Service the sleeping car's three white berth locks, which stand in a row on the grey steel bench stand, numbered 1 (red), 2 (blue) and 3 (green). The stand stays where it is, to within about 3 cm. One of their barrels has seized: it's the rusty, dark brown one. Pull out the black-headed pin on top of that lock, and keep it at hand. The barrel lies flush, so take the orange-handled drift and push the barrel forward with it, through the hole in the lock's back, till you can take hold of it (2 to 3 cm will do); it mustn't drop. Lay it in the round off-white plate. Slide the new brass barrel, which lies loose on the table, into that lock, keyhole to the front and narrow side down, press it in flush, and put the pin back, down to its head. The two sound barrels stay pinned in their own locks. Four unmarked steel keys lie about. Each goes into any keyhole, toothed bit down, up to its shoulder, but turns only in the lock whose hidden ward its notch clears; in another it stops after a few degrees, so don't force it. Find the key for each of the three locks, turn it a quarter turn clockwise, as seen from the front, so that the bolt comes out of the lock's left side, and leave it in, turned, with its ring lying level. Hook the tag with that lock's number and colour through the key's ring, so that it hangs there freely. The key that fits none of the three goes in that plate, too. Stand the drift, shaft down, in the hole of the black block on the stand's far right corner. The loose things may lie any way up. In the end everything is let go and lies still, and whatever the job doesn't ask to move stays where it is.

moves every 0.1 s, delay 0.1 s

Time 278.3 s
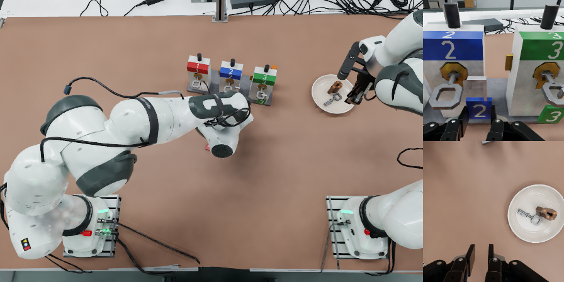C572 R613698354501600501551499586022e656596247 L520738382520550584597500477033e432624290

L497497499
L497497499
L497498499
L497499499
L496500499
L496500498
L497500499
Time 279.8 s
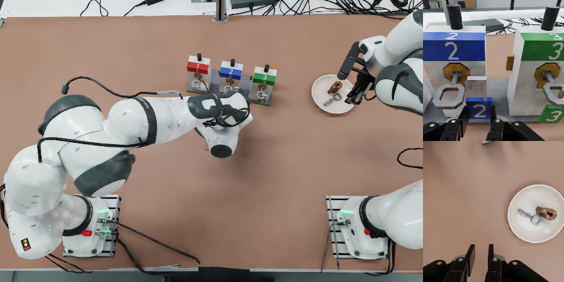C572 R613698354501600501551499586022e656596247 L519738381520550584597500477033e431623290

L492501500
L491500501
L492499501
L491499502
L490499503
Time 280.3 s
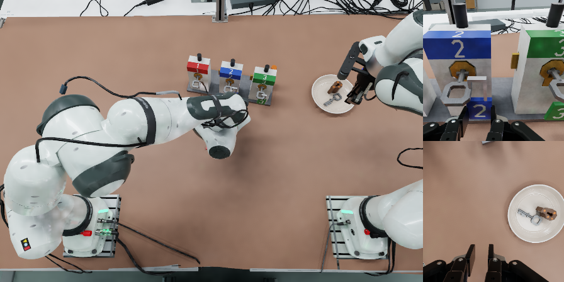C572 R613698354501600501551499586022e656596247 L516738381519549585597502478033e431622290

L490499503
L489499504
L492499504
L494499503
L497500503
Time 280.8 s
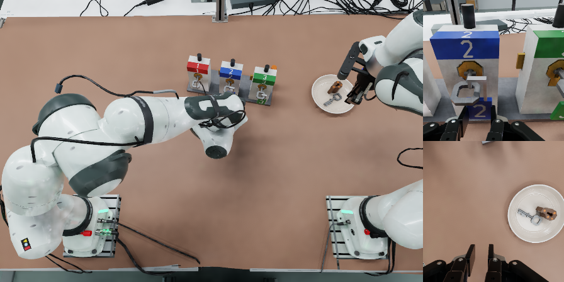C572 R613698354501600501551499586022e656596247 L514738382518549585598502478033e430621290

L498501502
L498502502
L498503502
L499505502
L500507502
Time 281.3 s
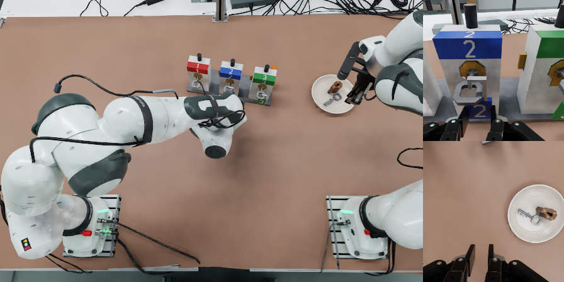C572 R613698354501600501551499586022e656596247 L513738382518549585598502478033e430621290

L500509502
L501510502
L502512502
L504513502
L504512503
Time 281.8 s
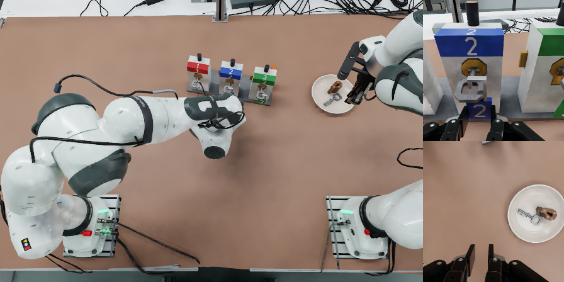C572 R613698354501600501551499586022e656596247 L513739381518549585598501478033e430621290

L504512503
L505511503
L505510503
L505509503
L505509503
L506508503
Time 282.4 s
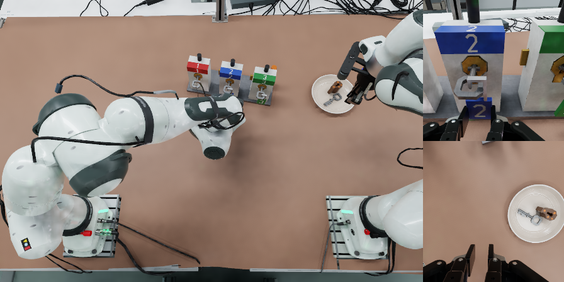C572 R613698354501600501551499586022e656596247 L512740381518549585598501478033e430622290

L506507503
L506504503
L505501503
L503498502
L502497501
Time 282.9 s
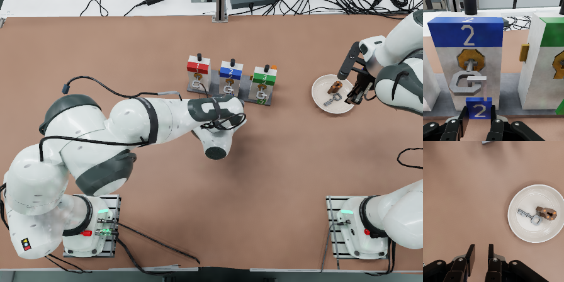C572 R613698354501600501551499586022e656596247 L513743382518549585598501479033e432624291

L500497499
L500498498
L499499498
L499499498
L498499499
